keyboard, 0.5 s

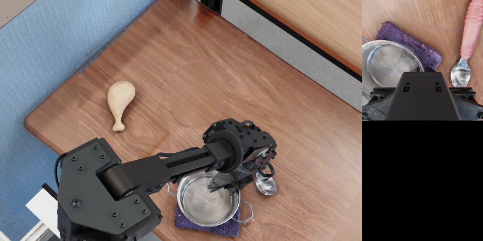R 83 809 253, -10 99 -6, 89 12 44, 6. Camera 855, 0 91 41, 100 0 0

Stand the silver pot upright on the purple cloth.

> d1 f4 z30
